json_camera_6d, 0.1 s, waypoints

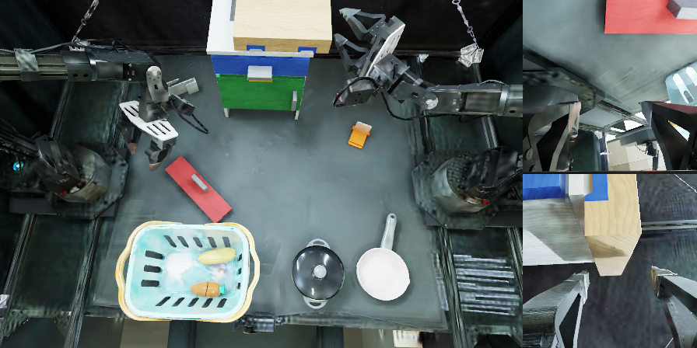R 156 -288 603, -69 -69 23, 1 -32 -95, 55. L -273 -36 714, -26 74 62, 75 56 -36, 63. Camera 777, -1 -34 -94
{"right": {"position": [0.156, -0.288, 0.603], "rotation": [-0.727, 0.648, -0.227, 0.007, -0.324, -0.946], "gripper": 0.055}, "left": {"position": [-0.273, -0.036, 0.714], "rotation": [0.611, -0.373, 0.699, 0.750, 0.556, -0.358], "gripper": 0.063}}

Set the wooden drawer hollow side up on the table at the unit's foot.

{"right": {"position": [0.157, -0.297, 0.612], "rotation": [-0.739, 0.638, -0.216, -0.008, -0.330, -0.944], "gripper": 0.056}, "left": {"position": [-0.273, -0.036, 0.714], "rotation": [0.612, -0.372, 0.698, 0.747, 0.563, -0.354], "gripper": 0.064}}
